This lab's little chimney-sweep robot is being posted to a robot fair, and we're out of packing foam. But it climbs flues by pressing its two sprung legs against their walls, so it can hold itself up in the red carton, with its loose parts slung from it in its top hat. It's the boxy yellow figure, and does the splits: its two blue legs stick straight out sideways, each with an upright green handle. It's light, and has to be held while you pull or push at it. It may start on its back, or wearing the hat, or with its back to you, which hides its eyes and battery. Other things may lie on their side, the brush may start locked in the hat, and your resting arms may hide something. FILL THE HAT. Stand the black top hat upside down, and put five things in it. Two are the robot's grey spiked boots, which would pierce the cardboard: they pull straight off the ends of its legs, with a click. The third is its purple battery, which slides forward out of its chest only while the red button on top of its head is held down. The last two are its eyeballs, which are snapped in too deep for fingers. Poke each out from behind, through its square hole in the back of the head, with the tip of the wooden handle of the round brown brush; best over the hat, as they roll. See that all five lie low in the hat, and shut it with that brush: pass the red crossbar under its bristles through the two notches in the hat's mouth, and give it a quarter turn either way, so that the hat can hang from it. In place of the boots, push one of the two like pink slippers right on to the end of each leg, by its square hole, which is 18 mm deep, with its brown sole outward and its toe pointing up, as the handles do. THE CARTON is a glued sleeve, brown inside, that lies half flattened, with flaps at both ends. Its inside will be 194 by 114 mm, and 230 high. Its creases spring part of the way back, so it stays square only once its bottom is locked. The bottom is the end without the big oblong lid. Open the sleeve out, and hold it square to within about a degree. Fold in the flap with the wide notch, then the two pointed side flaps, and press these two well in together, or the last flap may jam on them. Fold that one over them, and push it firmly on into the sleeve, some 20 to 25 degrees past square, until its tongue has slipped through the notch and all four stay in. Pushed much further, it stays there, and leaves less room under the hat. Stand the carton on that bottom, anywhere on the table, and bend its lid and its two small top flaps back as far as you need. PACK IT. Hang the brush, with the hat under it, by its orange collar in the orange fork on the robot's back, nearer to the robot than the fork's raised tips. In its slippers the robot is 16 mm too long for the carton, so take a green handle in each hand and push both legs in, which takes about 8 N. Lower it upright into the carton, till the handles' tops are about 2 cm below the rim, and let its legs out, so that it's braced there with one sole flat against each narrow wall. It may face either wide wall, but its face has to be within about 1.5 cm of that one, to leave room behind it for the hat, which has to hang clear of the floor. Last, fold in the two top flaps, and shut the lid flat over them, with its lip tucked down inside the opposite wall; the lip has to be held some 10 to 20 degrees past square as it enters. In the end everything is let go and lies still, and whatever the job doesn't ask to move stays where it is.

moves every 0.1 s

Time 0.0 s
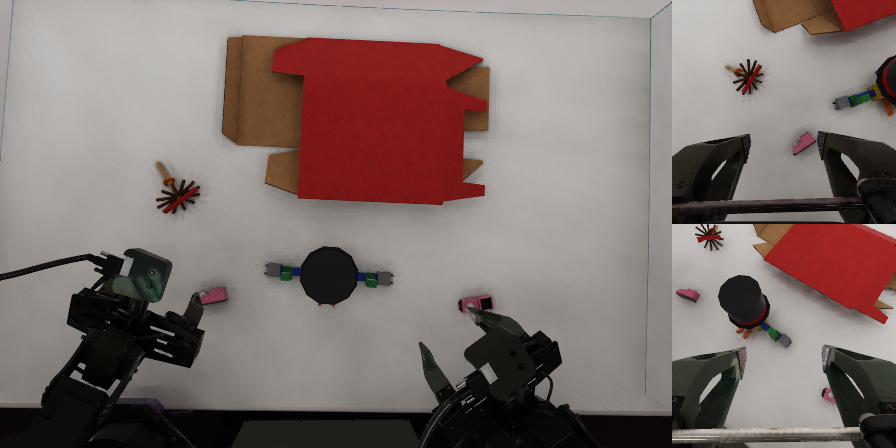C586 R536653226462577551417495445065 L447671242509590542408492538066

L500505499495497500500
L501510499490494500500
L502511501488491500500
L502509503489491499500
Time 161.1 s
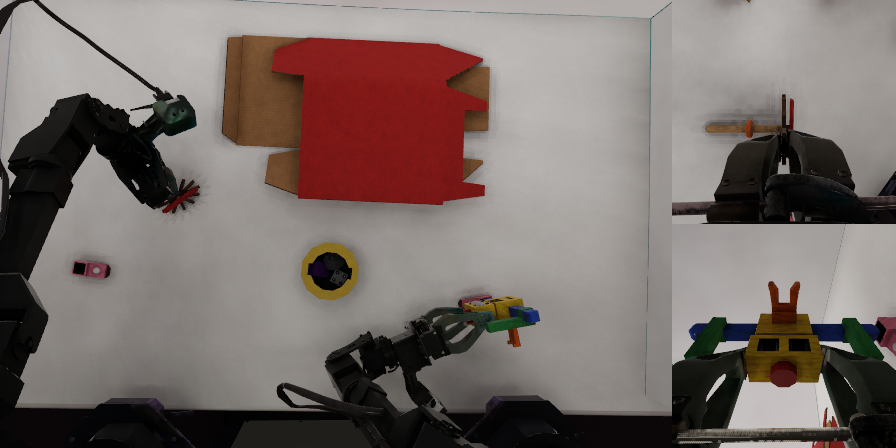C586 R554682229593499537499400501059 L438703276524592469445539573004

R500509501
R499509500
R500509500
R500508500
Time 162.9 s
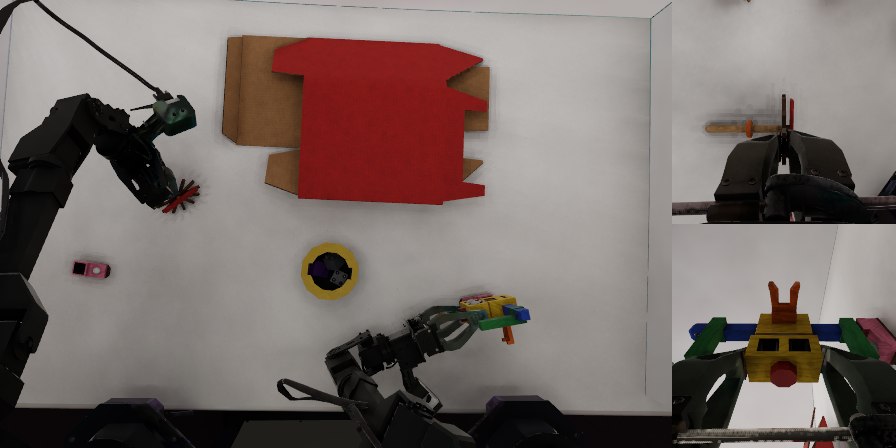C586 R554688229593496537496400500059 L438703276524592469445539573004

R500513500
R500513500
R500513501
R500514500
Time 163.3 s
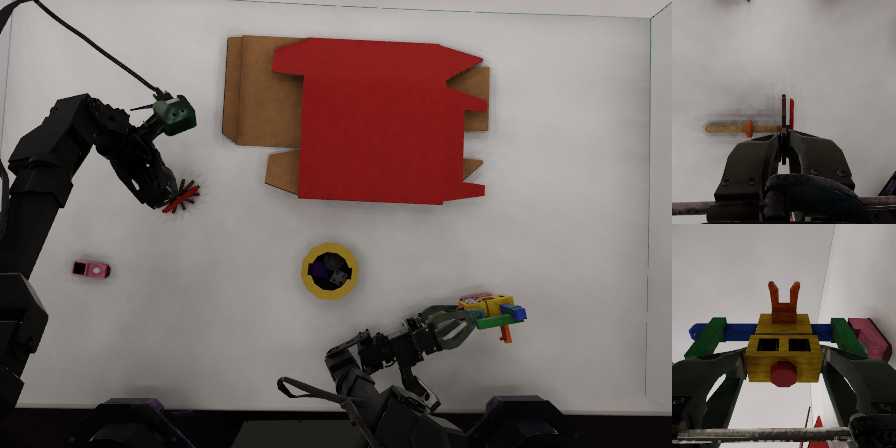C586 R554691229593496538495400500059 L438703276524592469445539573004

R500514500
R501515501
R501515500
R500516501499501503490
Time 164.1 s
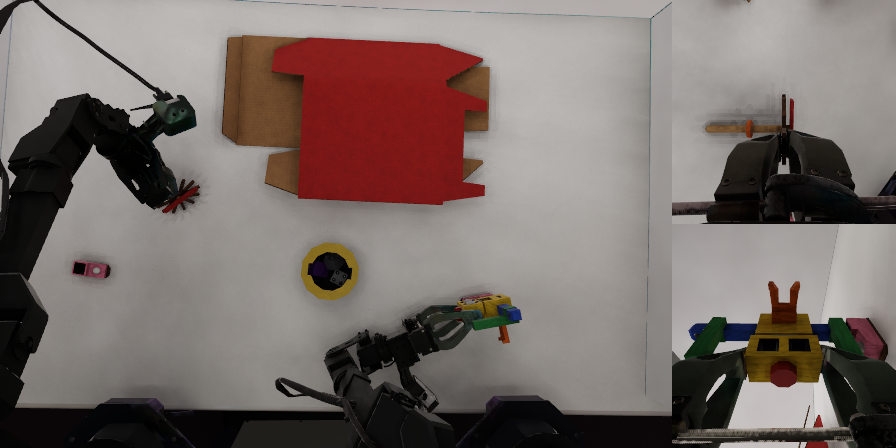C586 R553691229592492538492400499059 L438703276524592469445539573004

R501503500
R501503500
R501486500 L500486500
R502470500 L500471500
R502474501 L500473502
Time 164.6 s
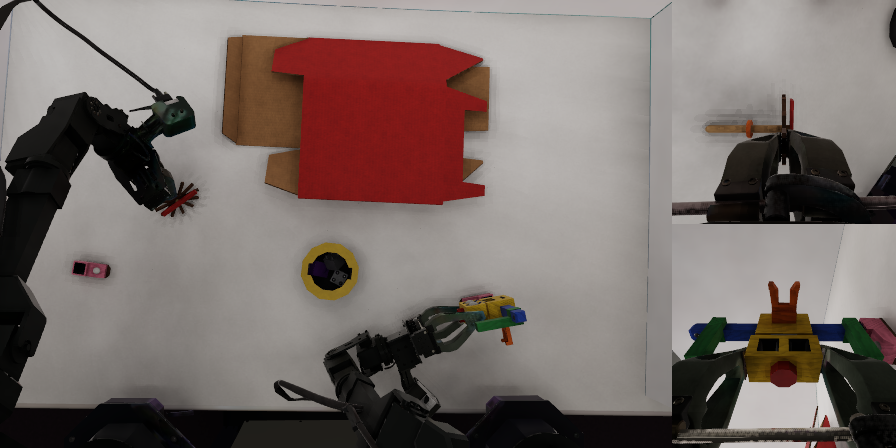C586 R553687229592493538493400499059 L438700275524591466445541573004

R502486500 L500480505
R502494500 L500489506503500501498
R503495500 L500490507503500501498
R502496500 L500490507503500500498
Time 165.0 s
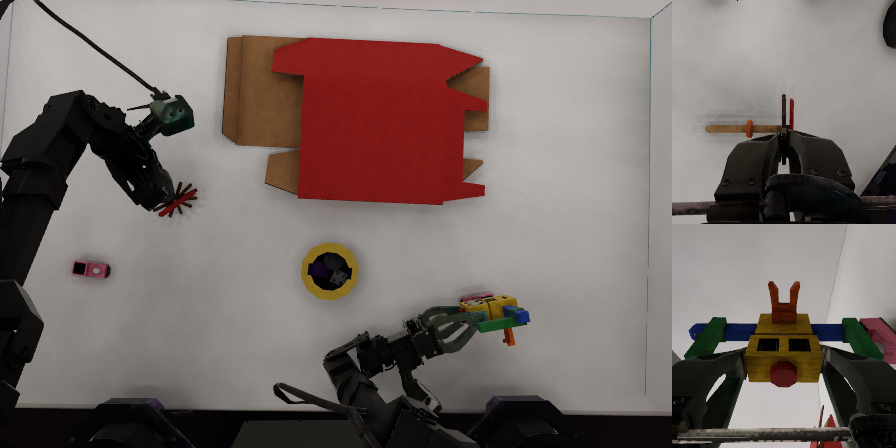C586 R553685229592494538494400499059 L438699275523591466445541573004

R502496500 L500490507504499500498
R502496500 L500490506503499500498
R502496500 L500490506503499500498
R502496500 L499491506503499500498
R502496500 L499491506
R502496500 L500491506
R502496500 L499491506503499500498
R502497500 L499491506503499500498
R502496500 L499491506503499501498
R502496500 L499491505
R502496500 L499491505
R502497500 L500491505
R502497499 L500491506
R502496500 L499491505
R502497500 L500491505
R502496500 L500491505
R502496499 L500491506
R502496500 L500491506
R502496500 L500491505
R502496499 L500491505
R501479499 L500476507
R500462499 L500461508
R497463499501499507490 L502451515503500500498
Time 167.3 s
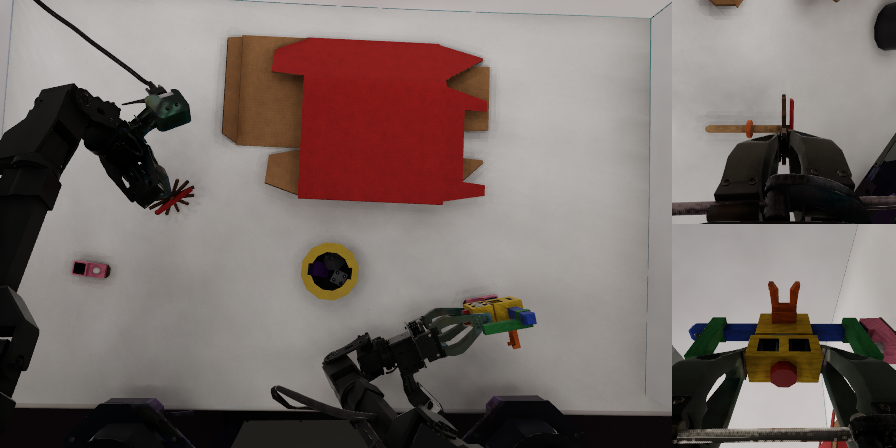C586 R553678229593495537495400499059 L438692275523591466445541573004

R493472499502497512490 L504450518503500500498
R494484499501497511490 L504462516503500500498
R493490498500497512490 L505462518504500500498
R492493498501497514490 L505459521503499500498
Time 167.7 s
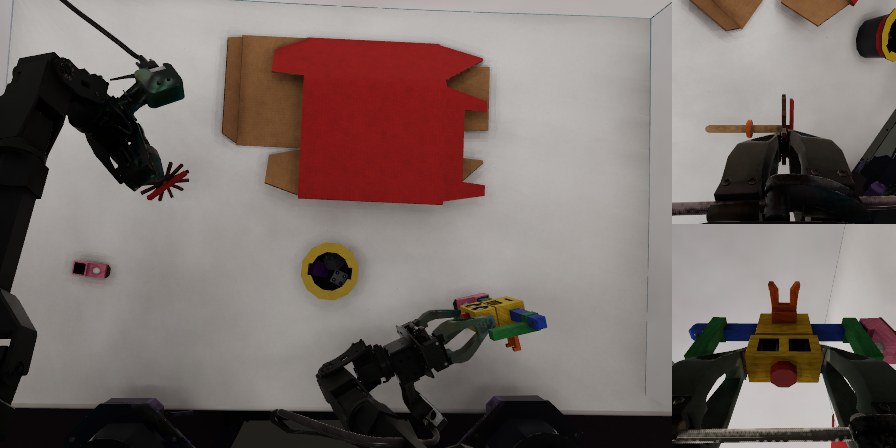C586 R550672229591507540510401496059 L439681280523591467445540573004

R491494499501497514490 L505461521503499500498
R490495499501497515490 L506463520
R489495499501497517490 L507464520
R489495499501497515490 L507467519
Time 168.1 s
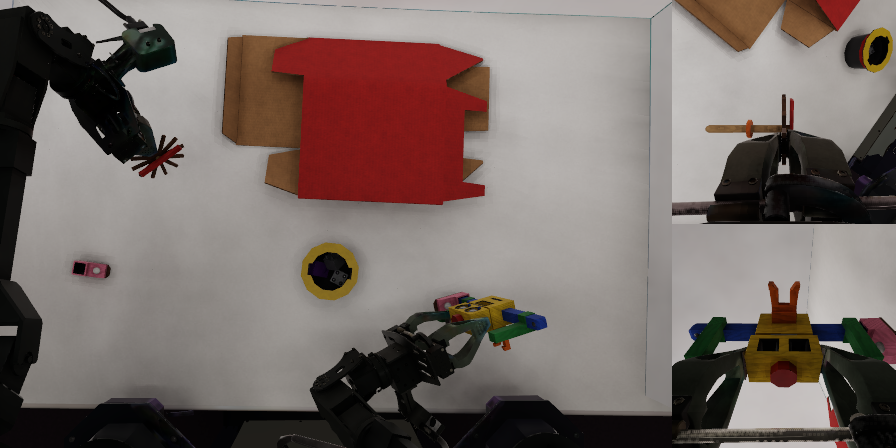C586 R547671229588523542528404495059 L441668287523592468445539573004

R487495499501497517490 L504479512
R484494499501496520490 L502489507
R480493499502496523490 L501495504
R478493500502496524490 L501496503
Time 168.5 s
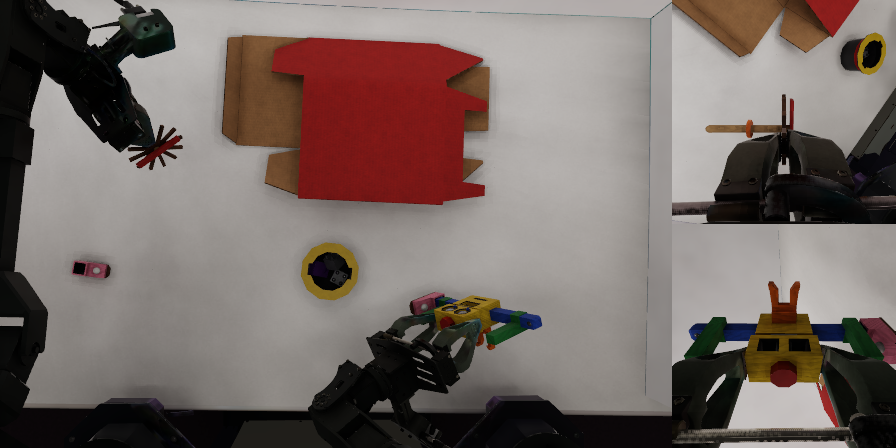C586 R542669229579542546549413495059 L442665288523592468445540574004

R476493500501496524490 L500496504
R474493501501496525490 L501497503
R471492501501496525490 L501497503
R469492501501496525490 L501497503
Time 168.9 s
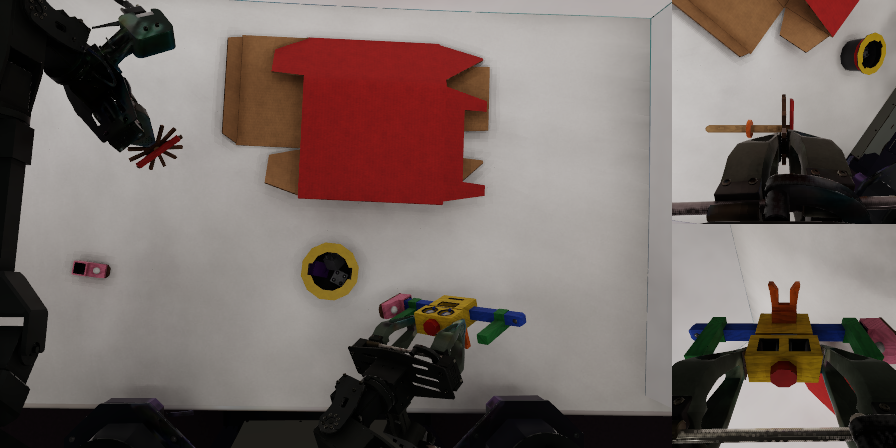C586 R536667228563561548571429497059 L442665288523592468445540574004

R466491502501495526490 L501497503
R463491502501495526490 L500497503
R461490503500496526490 L501496503
R459489503500496526490 L500496503
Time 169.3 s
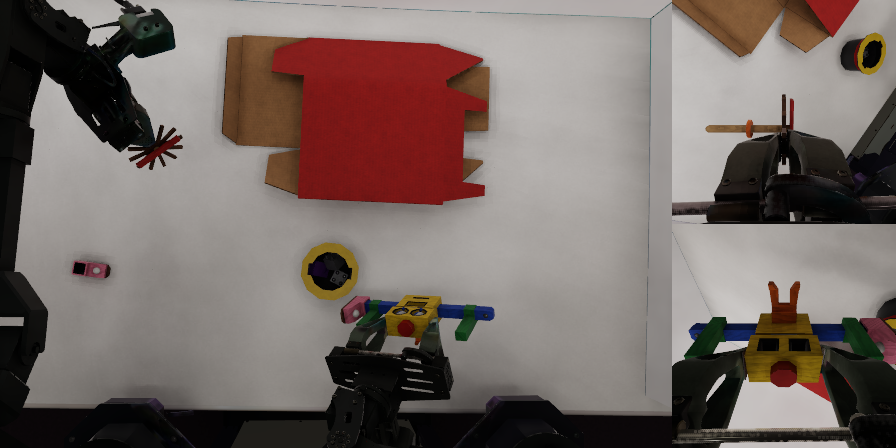C586 R526665229541576550588452501059 L442665288523592468445540574004

R456488503500496526490 L501497503
R455489503499496526490 L501497503
R452488504499496526490 L501497503
R451488505499497526490 L500497503
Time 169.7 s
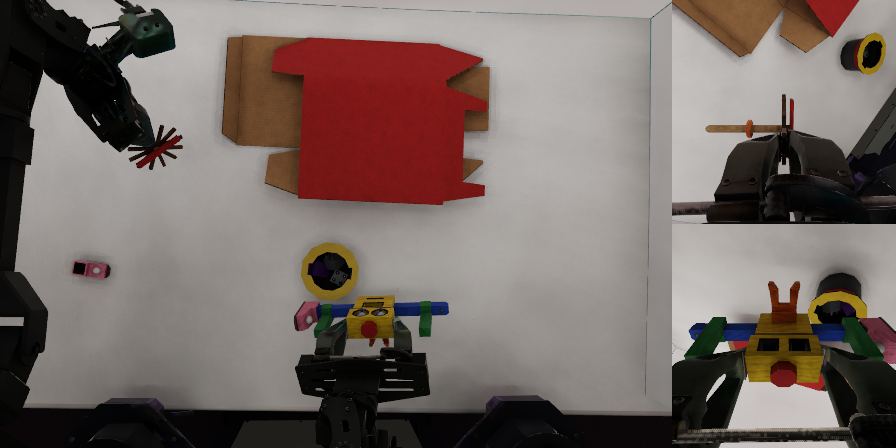C586 R513664229517585550597477506059 L442665288523592468445540574004

R464489505500499519490 L500497503
R465489506499499518490 L501497503
R459488506499498520490 L501497503
R463489506499498518490 L501496503
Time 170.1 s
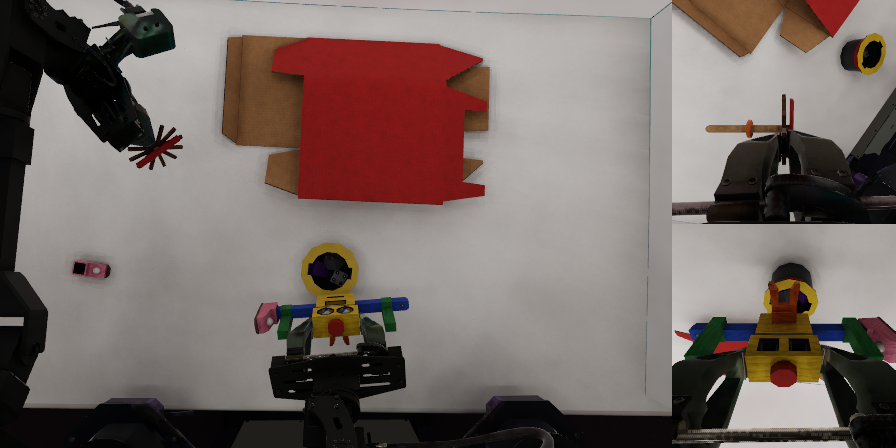C586 R502662230498587549600497509059 L442665288523592468445539573004

R462490507499499518490 L500497503
R457491507498499519490 L500498502
R459491507498499517490
R458491507498499517490
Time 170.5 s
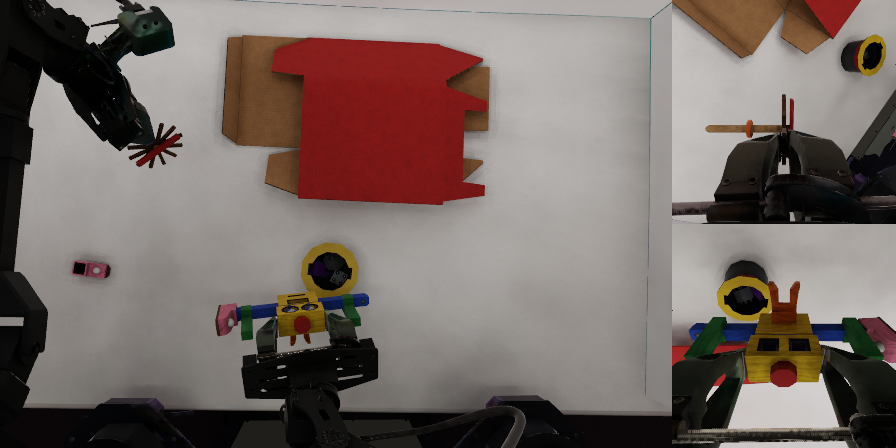C586 R490662231482587546598515511059 L442665289523592469445539574004

R454491507498499519490 L500498501
R457491507498499518490 L500498501
R455490508498499519490 L500498501
R453490509497499520490 L500498501
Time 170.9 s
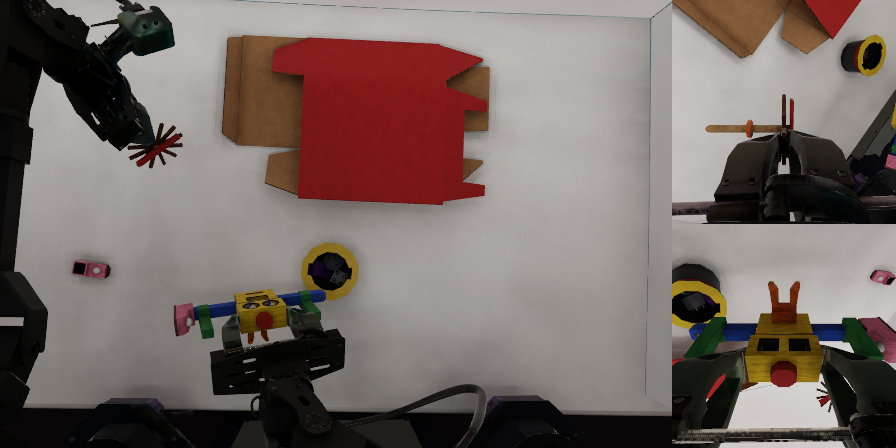C586 R478662232466584543594532512059 L442665289524592469445539573004

R455490509497499519490 L500498501
R455490509498500519490 L500499502
R453489509498500520490
R455488509498500519490
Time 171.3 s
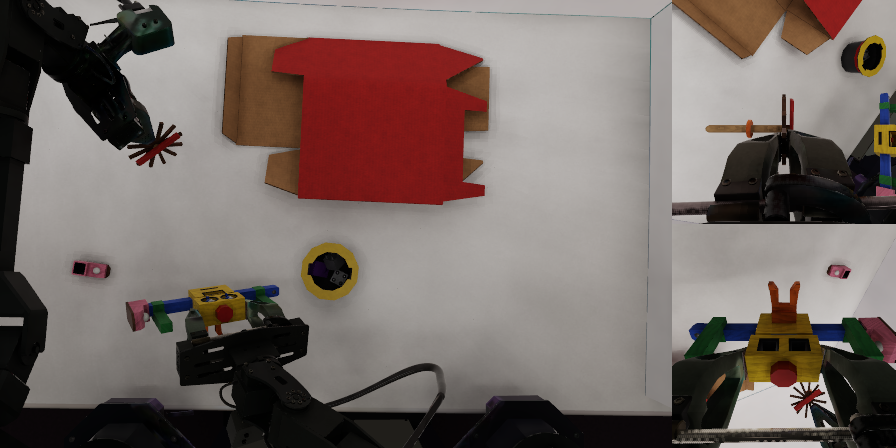C586 R464663234451578539586549512059 L442665289524592469445539574004

R454488509497499520490
R452488510497500521490
R457488510497500520490
R456488510497500520490
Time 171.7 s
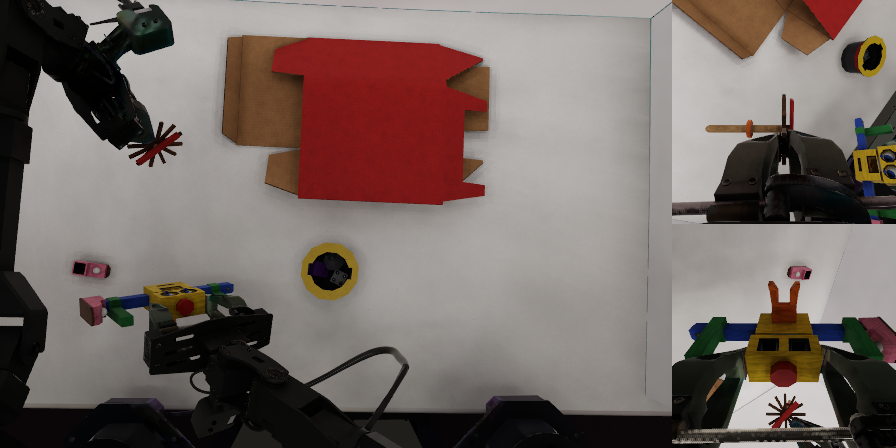C586 R451664236437569535576565510059 L442664289524592469445539574004

R454487511497500522490
R459487510498501520490
R459486512498501521490
R456487512497501523490
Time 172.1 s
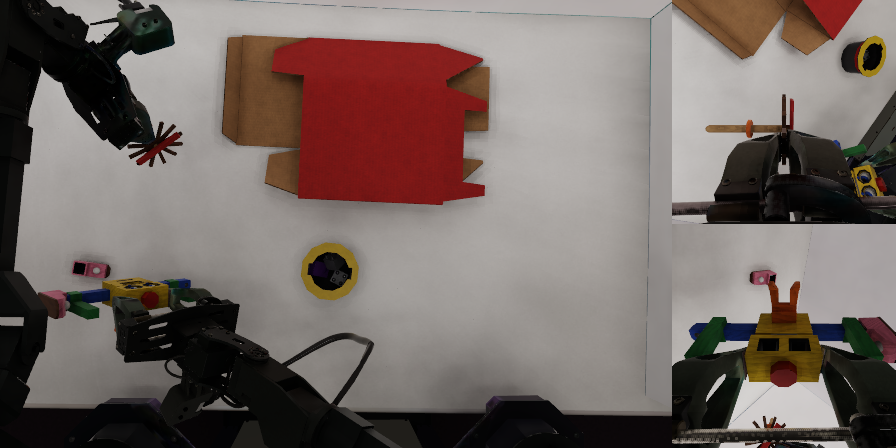C586 R438667238425557533562578507059 L442664289524592469445539574004

R464486511497501520490
R463485511498501521490
R459485511498501524490
R468485510498501520490
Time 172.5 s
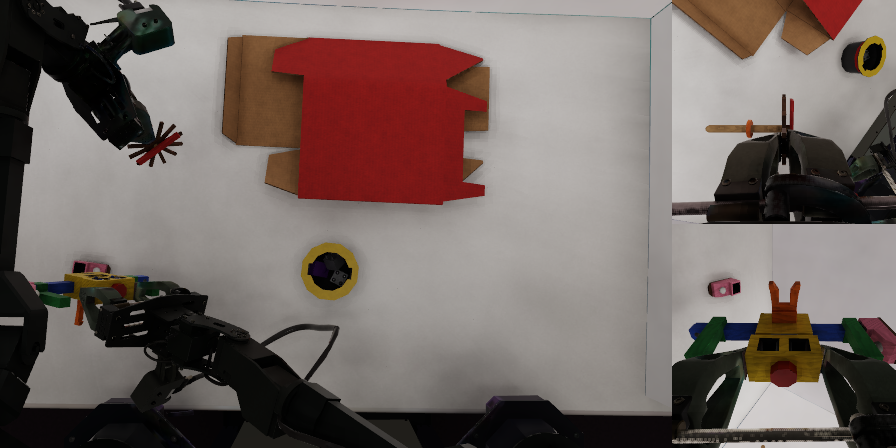C586 R427669240415543532546589504059 L442664289524592469445539574004

R469484510499501521490
R465484511498502525490
R462486512498502529490
R463486511498502529490
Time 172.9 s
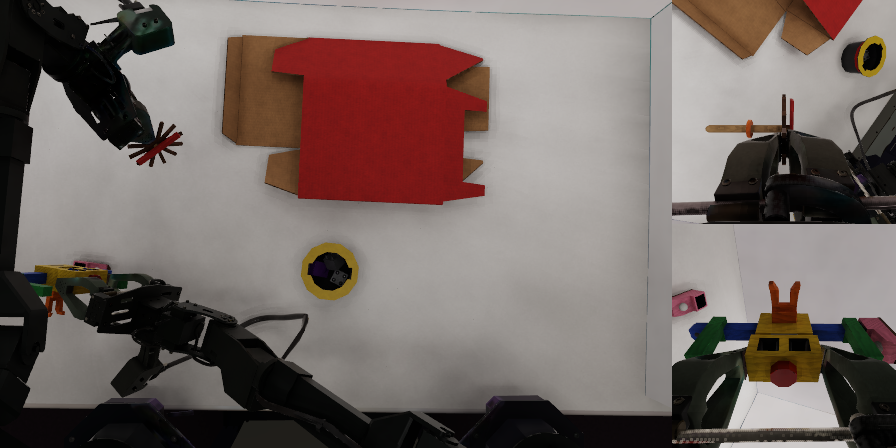C586 R416673243408523532525597501059 L442664289524592469445539574004

R469488508499502527490
R475490505499501524490
R483485501500500518490
R489486499500500512490
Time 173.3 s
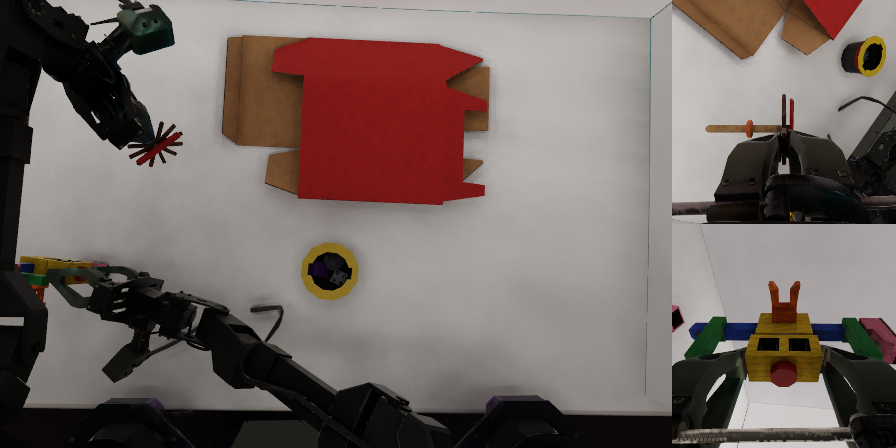C586 R410678246406507534508600500059 L442664289524592469445539574004

R492486499500500509490
R493488500500500508490
R494487499500500507490
R494483499500500507490
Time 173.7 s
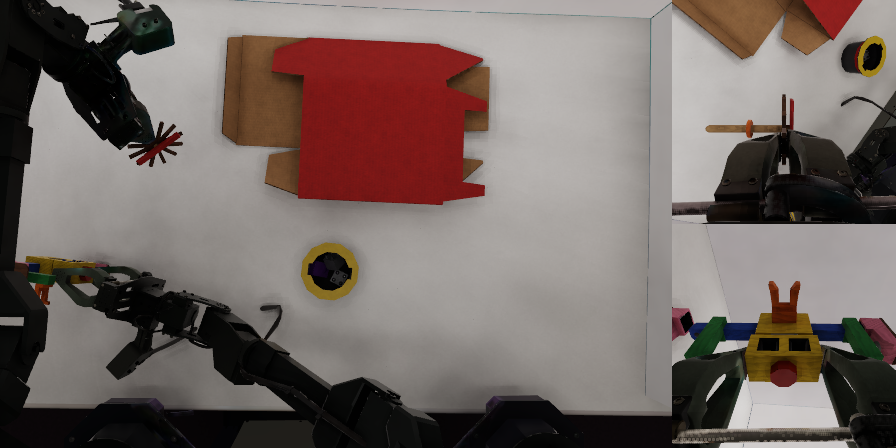C586 R410682246406506534506600500059 L442664289524592469445539574004

R494482499501500507490
R493482499501500507490
R493483499501500507490
R493482499501500507490
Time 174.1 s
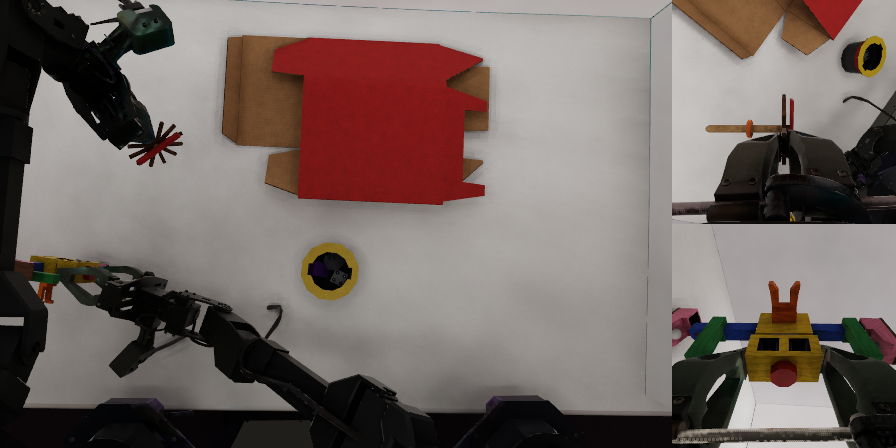C586 R410684246406506534506600499059 L442664289524592469445539574004

R493479498501499507490
R494479499501499507490
R494477498501500507490
R495478499500500506490
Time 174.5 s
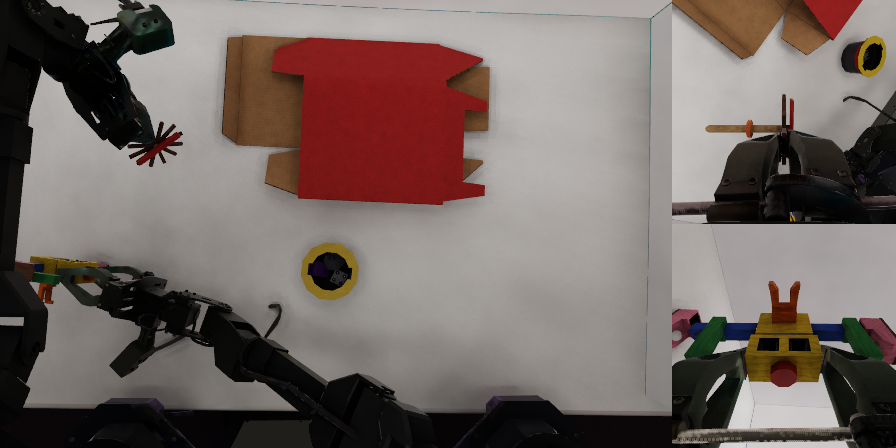C586 R409685246406505534505600500059 L442664289524592469445539574004

R495478499500500506490
R495478499501500506490
R495478499501500506490
R494477499501499506490
R494477499500499506490
R494477499500500506490
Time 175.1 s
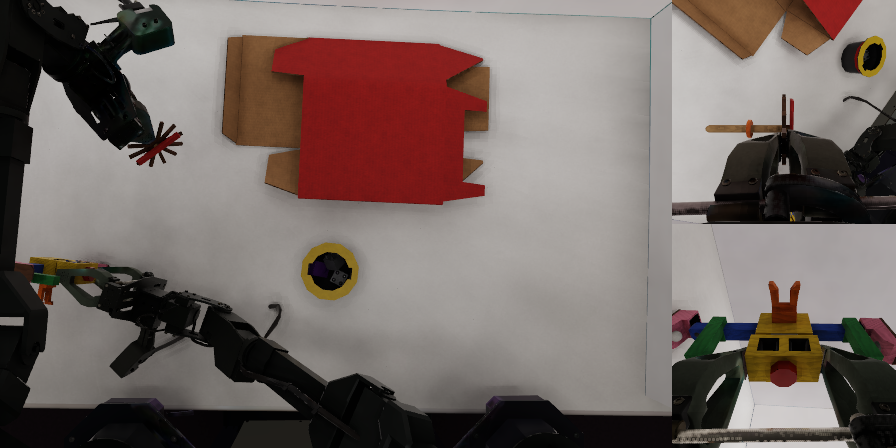C586 R409685245406505534505600500059 L442664289524592469445539574004

R495477500500500506490
R495477500500500506490
R495478500501500506490
R495478499501500506490
R495477500500500506490
R495478500501500506490
R495478500501500506490
R495477500501500506490
R494477499501500506490
R495478500500500506490
R495477500501500506490
R495477500501500506490
R495477500501500506490
R495478500500500506490
R495478500500500506490
R495478500501499506490
R495478500500500506490
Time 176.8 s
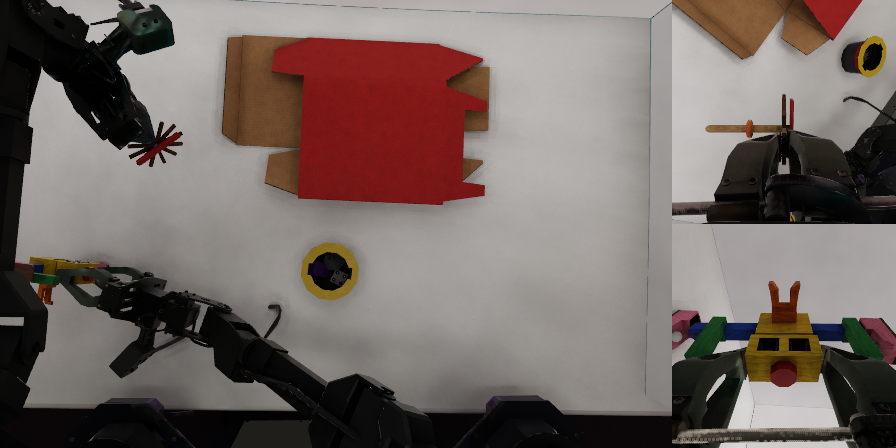C586 R409685245406505534505600500059 L442664289524592469445539574004

R495478500500500506490
R495477501500500506490
R495478500500500506490
R495477500500500506490
R495477500500500507490
R496476500500500507490
R496474500500500507490
R496476500501500507490
R496476500501500507490
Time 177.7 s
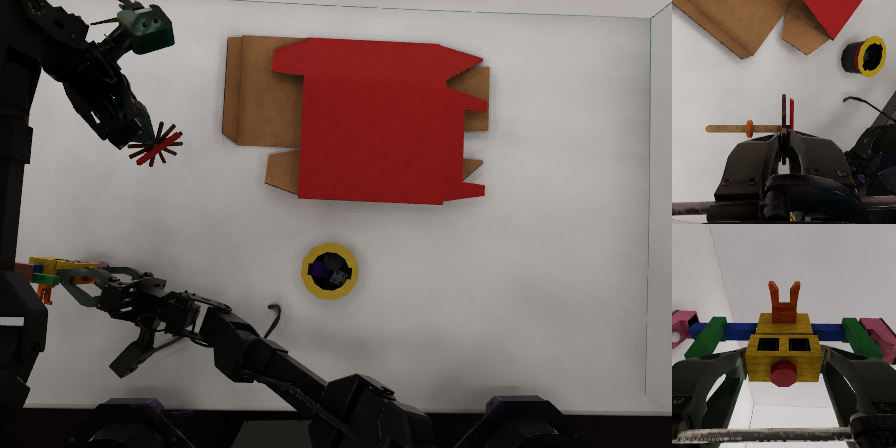C586 R409684245406504534504600500059 L442664289524592469445539574004

R496476500500500507490
R496477500500500506490
R496478500500500506490
R496478500500500506490
R496478500500500506490
R496477500500500506490
R495477500500500506490
R496478500500500506490
R496478500500500506490
R496478500500500506490
R496478500500500506490
R496478500500500506490
R496477500500500506490
R496477500500500506490
R496478500500500506490
R496477500500500506490
R496477500500500506490
R496477500500500506490
R496477500500500506490
R496477500500500506490
R496478500501500506490
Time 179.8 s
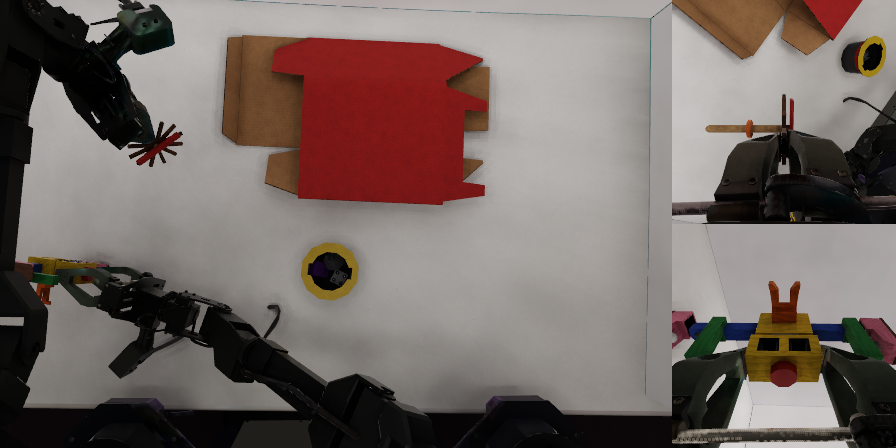C586 R409684245406503534503600500059 L442664289524592469445539574004

R496479499501500505490
R496482499501499504490
R497485499
R497486500
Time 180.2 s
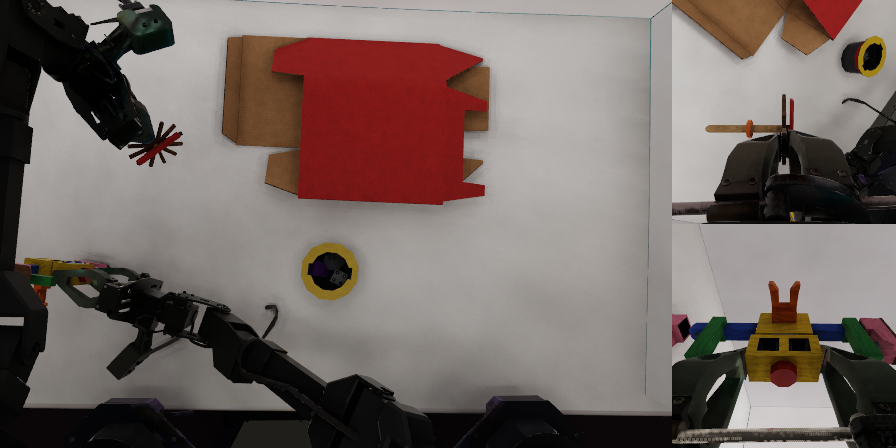C586 R409683245406501534501600500059 L442664289524592469445539574004

R497486500
R498486501
R498485501
R498487502
R496488502
R495492503
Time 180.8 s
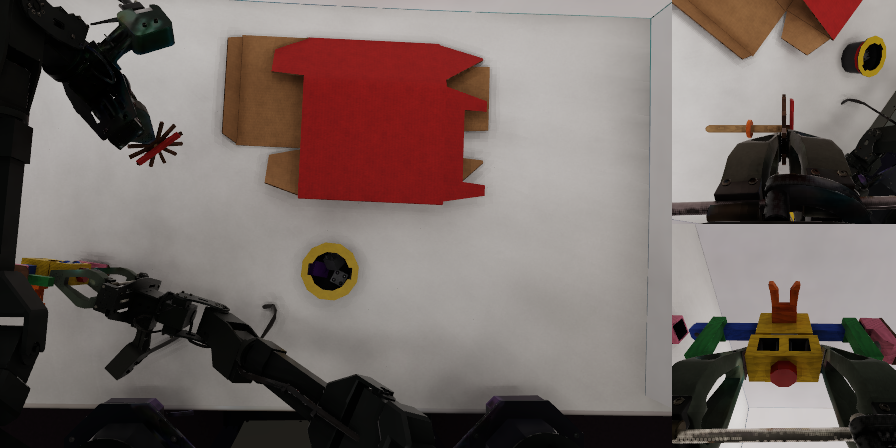C586 R408681245406500534500600500059 L442664289524592469445539574004

R496493502
R498496501
hold
hold
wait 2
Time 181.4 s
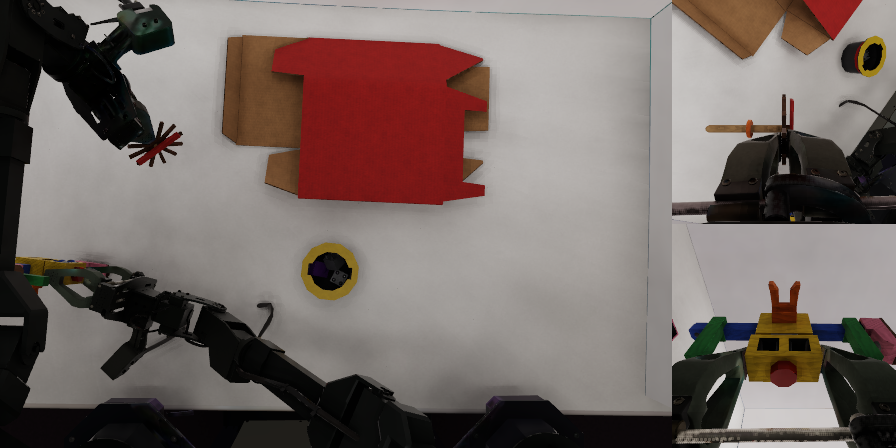C586 R407680245406499534499600501059 L442664289524592469445539574004

hold
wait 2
R500502501
hold
hold
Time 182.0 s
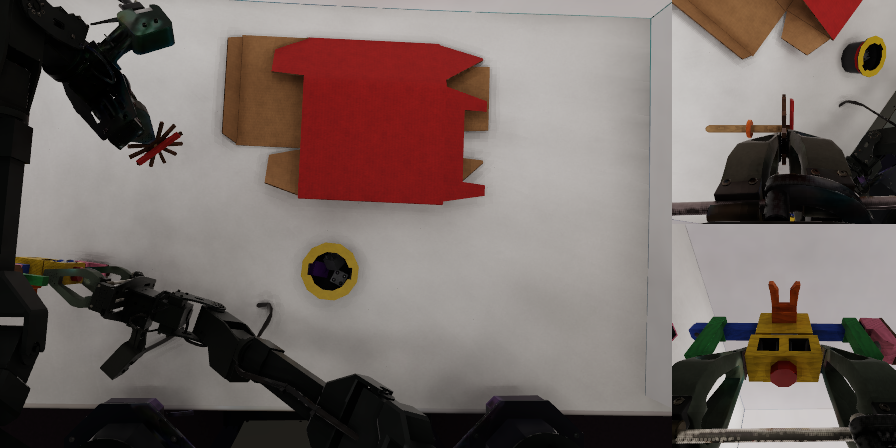C586 R407680245406499533499600501059 L442664289524592469445539574004

hold
R500502501
R501503501
R501505501
R502504501
R501502501
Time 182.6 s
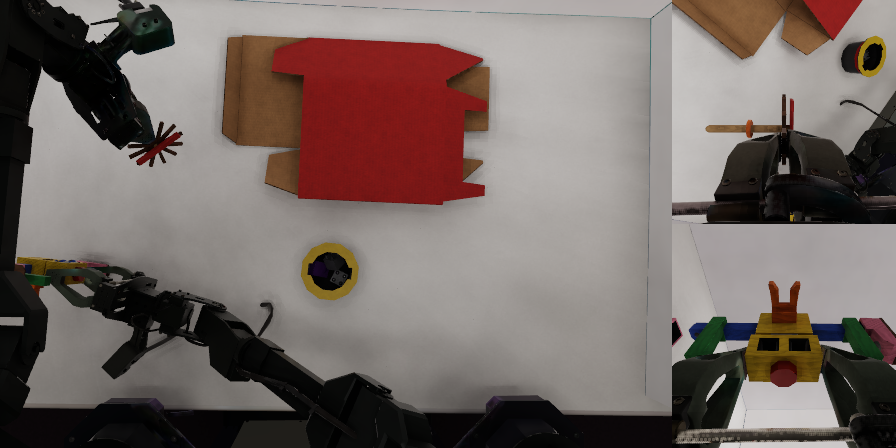C586 R407681245406499533499600501059 L442664289524592469445539574004

hold
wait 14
R502503499
R503504500
R504505500
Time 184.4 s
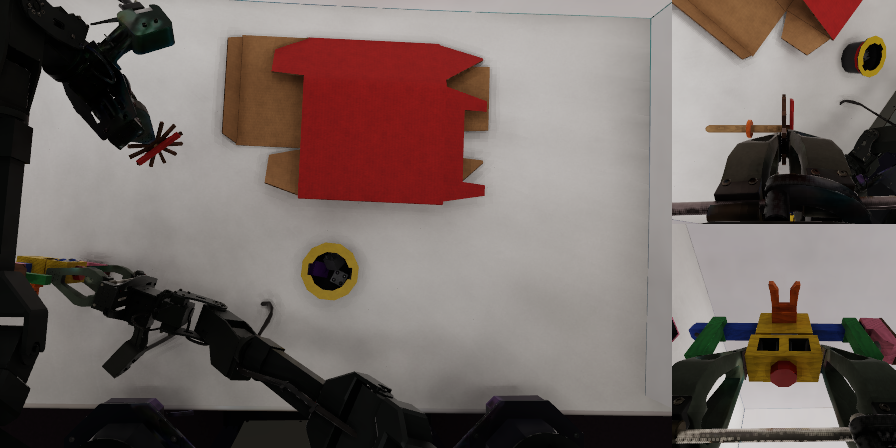C586 R407681246406497534497600501059 L442664289524592469445539574004

R505510498
R504509498
R503508498
R502508497
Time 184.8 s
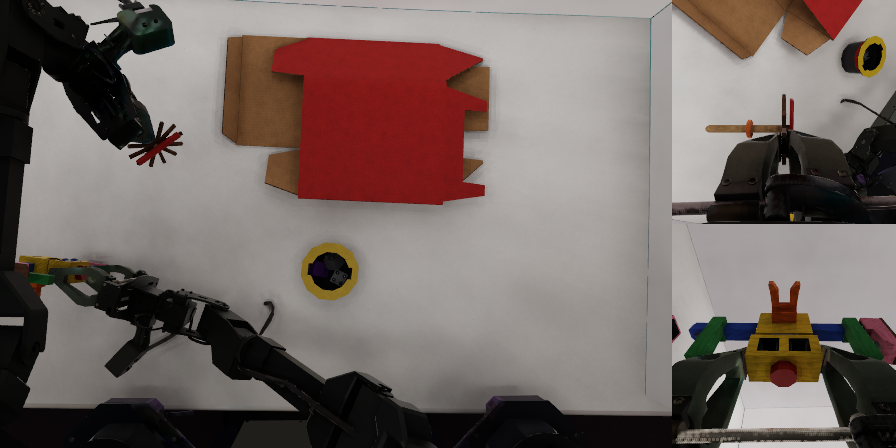C586 R408681246406497534497600501059 L442664289524592469445539574004

R502506499
R503507499
R502506499
R502508499
R502506498
R502506498
R502507498
R502505498
R502506498
R502506498
R502506498
R502506498
R501505498
R501502498
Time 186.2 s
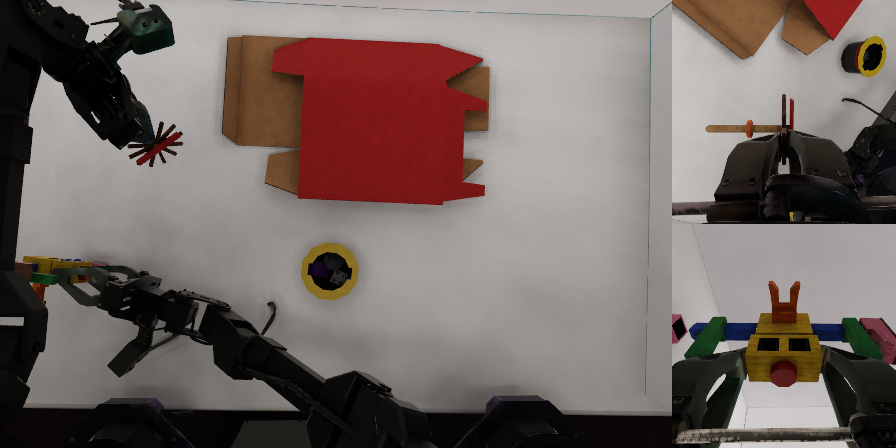C586 R409683246406498534498600501059 L442664289524592469445539574004

R500502499
R500501499
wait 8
R500504500
R499506500
R499506499
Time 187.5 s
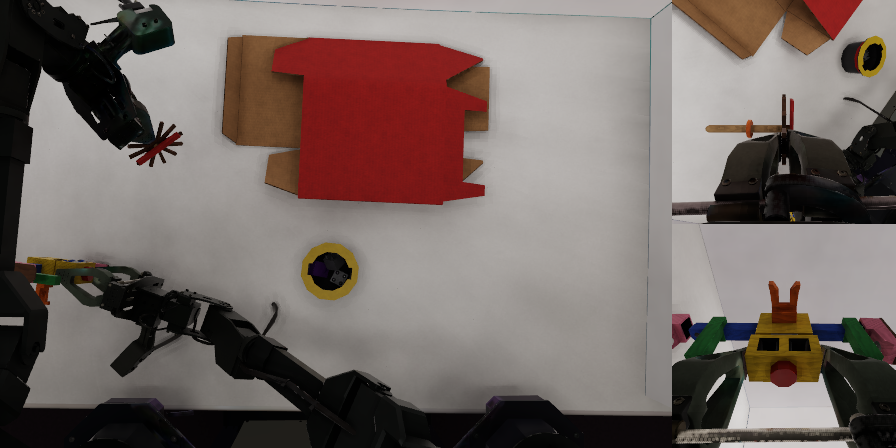C586 R409685245406499534499600501059 L442664289524592469445539574004

R499506500
R498505501
R497504500
R498507500
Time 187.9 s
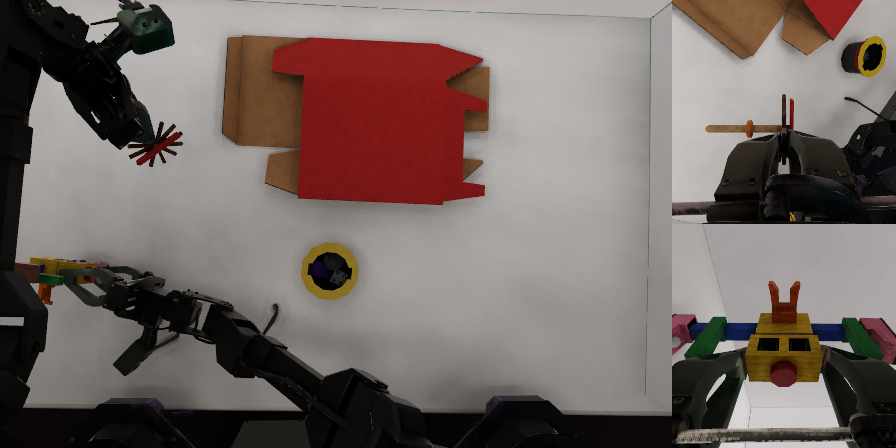C586 R409686245406498533498600501059 L442664289524592469445539574004

R499509501
R498510500
R498507500
R498508500
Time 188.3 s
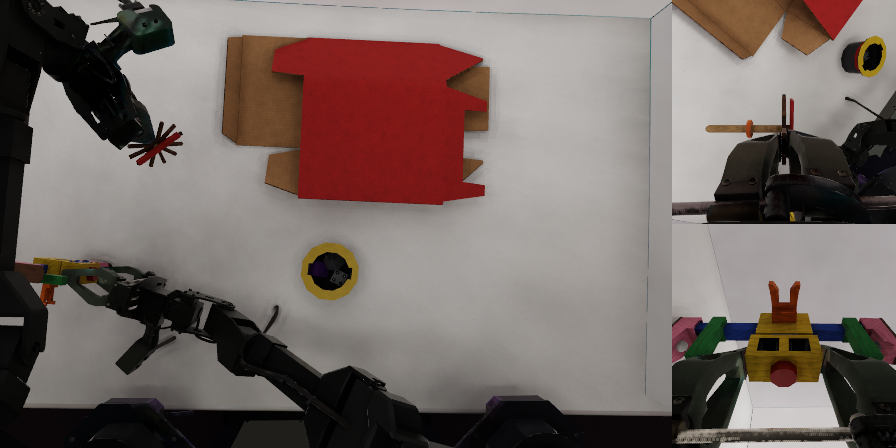C586 R409688245406498533498600501059 L442664289524592469445539574004

R498509500
R498510500
R498509500
R498508500
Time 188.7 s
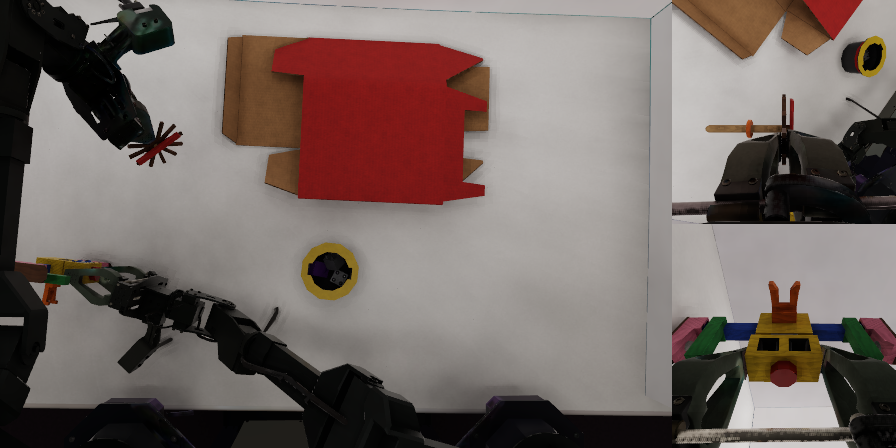C586 R409690245406497533498600501059 L442664289524592469445539574004

R500500500
R500500500500500500490
hold
hold
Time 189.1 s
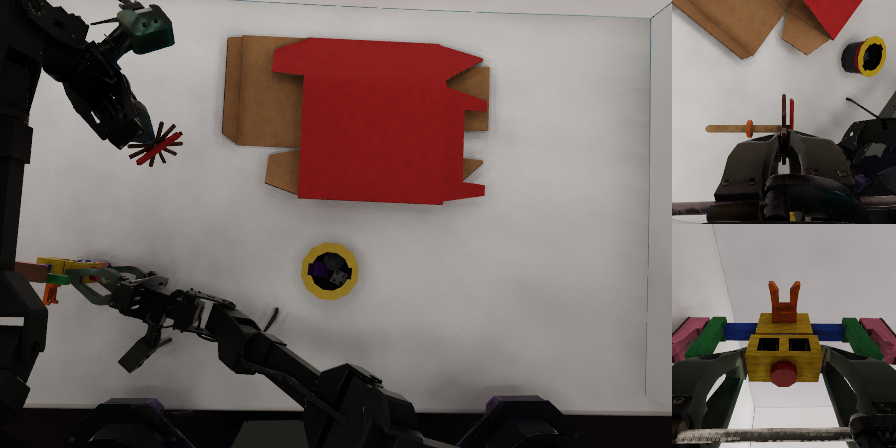C586 R409690245406497533498600501059 L442664289524592469445539574004

hold
R500504499
R499506499
R499507499
R499510499
R499512500
